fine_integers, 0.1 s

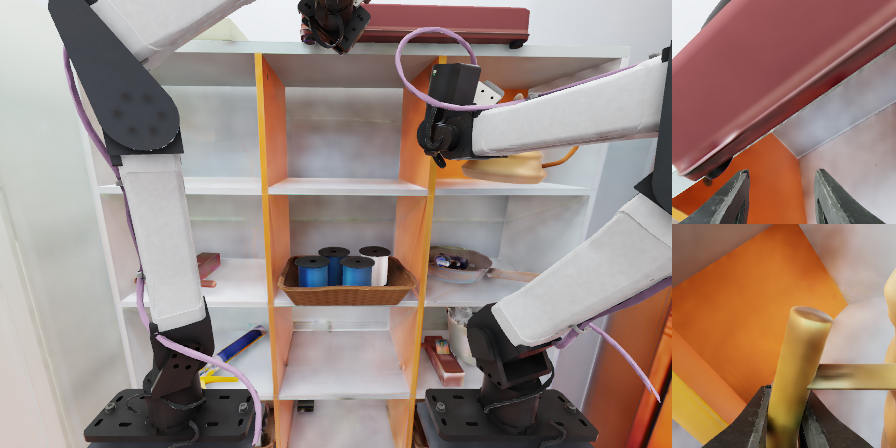R 322 -256 731, 82 -57 11, -40 -69 -61, 13. L 290 15 890, 100 1 -6, -3 -80 -61, 33. Camera -299 13 676, 97 -1 -24, -1 -100 1
32173,-25574,73108,-16720,12218,-23125,1338,28971,1516,88968,-19084,6354,-17915,3316

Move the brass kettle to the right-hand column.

35400,-27128,71561,-17546,11008,-22236,0,28970,1518,88968,-19093,6339,-17931,3351
